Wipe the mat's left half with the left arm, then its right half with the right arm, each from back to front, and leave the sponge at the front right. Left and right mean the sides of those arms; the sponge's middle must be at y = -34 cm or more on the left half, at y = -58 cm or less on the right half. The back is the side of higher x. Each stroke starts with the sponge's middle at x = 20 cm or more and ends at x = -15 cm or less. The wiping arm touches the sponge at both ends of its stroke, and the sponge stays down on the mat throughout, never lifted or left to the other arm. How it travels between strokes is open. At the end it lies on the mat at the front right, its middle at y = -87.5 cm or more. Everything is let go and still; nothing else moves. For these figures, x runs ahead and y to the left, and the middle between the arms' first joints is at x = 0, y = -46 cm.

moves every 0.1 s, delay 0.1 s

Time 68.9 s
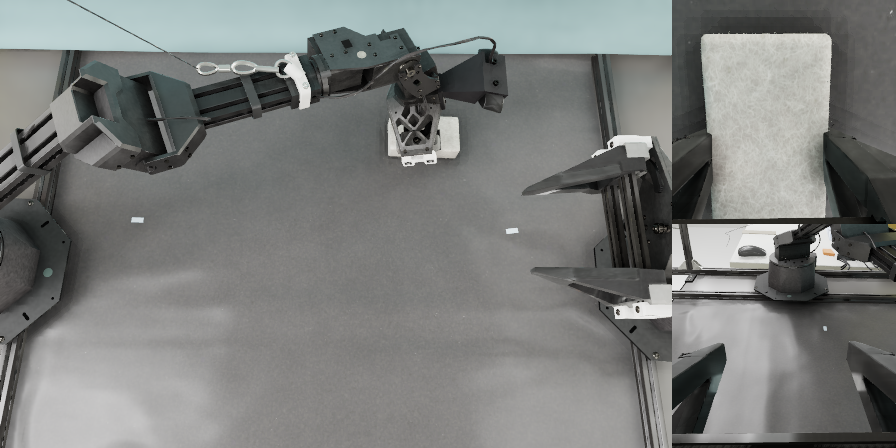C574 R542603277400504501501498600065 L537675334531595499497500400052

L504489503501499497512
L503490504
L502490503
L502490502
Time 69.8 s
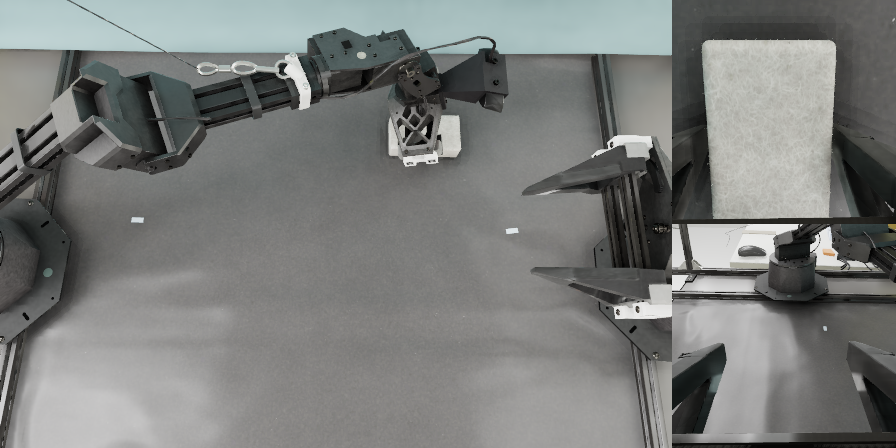C574 R542603277400504501501498600065 L538674335532595499498500400064

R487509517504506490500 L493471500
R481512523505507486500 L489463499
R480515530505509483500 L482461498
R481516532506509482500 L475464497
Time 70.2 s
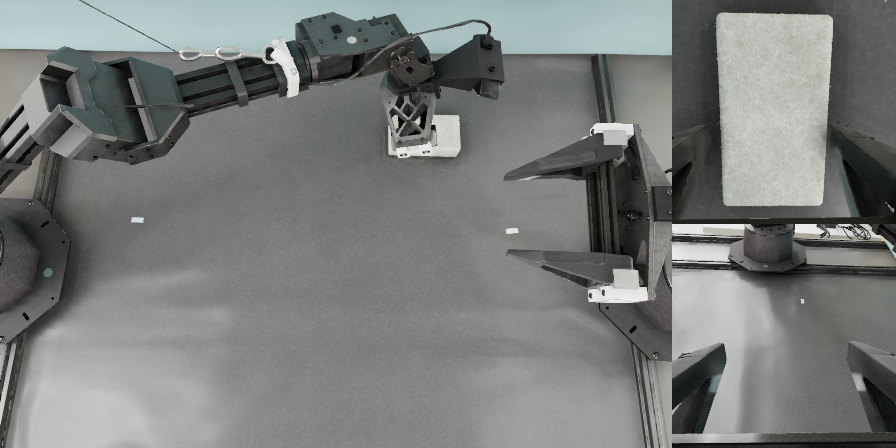C574 R537608284403520510509492599065 L533666335531595499499500400064

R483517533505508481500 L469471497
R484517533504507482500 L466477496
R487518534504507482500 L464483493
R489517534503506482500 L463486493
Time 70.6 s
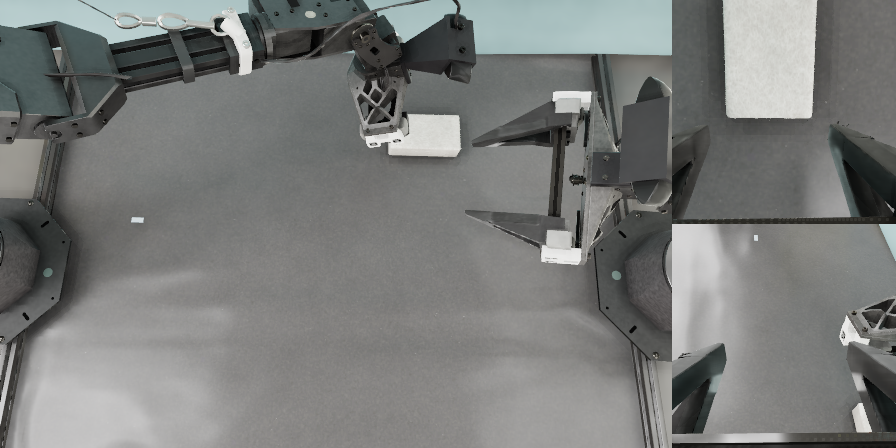C574 R533616296412541521516483597065 L521658334532595500499500400064

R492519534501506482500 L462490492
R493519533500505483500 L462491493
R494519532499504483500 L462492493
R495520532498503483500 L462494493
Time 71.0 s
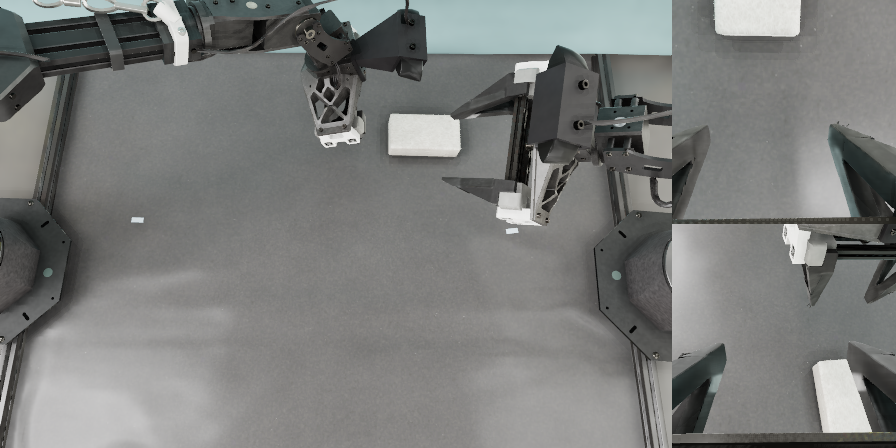C574 R531625308426561527516478596065 L507654333533594500499500400064

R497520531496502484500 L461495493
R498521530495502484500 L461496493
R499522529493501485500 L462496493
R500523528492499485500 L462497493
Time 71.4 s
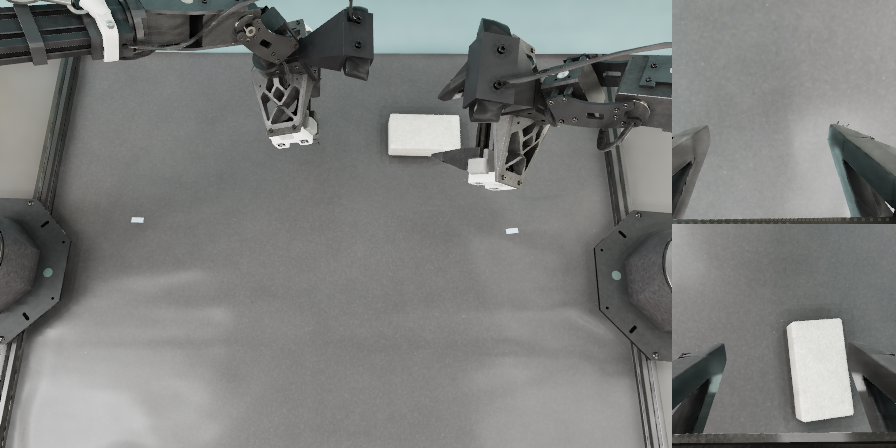C574 R531635319442578524513480597065 L493651331534594500499501400064

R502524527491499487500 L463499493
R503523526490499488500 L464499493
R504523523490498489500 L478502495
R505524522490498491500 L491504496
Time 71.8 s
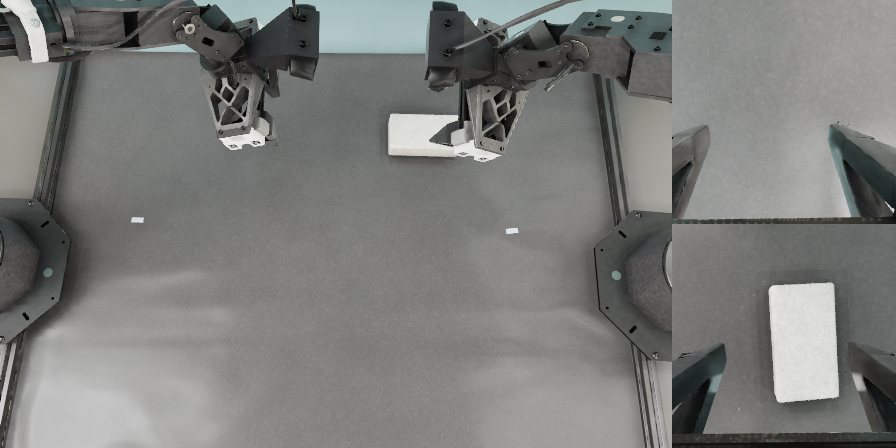C574 R533646329456589512508490599065 L481649330534594501499501400064

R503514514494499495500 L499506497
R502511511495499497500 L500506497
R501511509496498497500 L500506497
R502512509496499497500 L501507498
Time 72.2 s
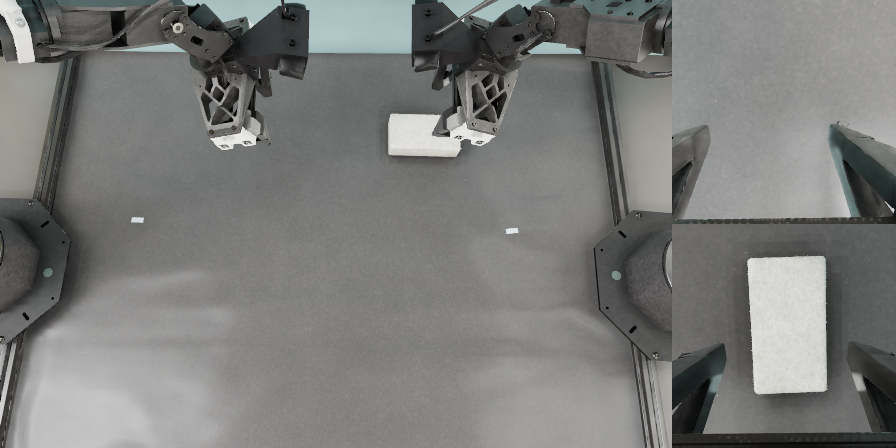C574 R535654333464593504506498600065 L480649330534594501499501400064

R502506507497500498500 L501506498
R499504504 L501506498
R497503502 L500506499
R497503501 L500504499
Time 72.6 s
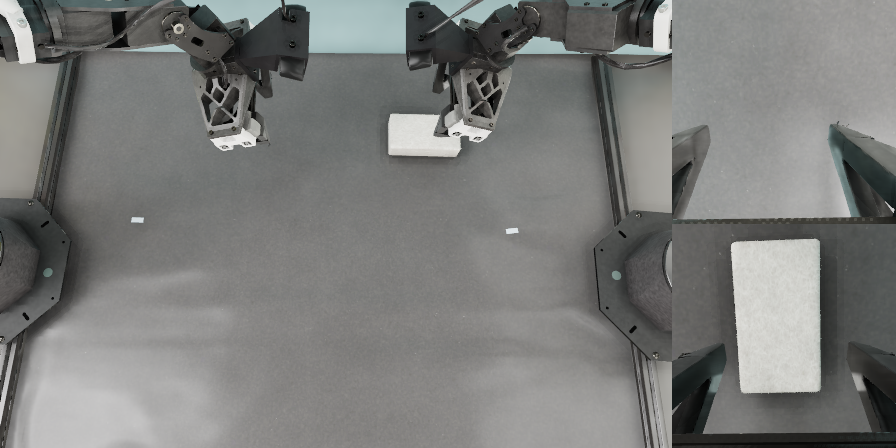C574 R537659336467594501506501600065 L480650329534594500499501400064

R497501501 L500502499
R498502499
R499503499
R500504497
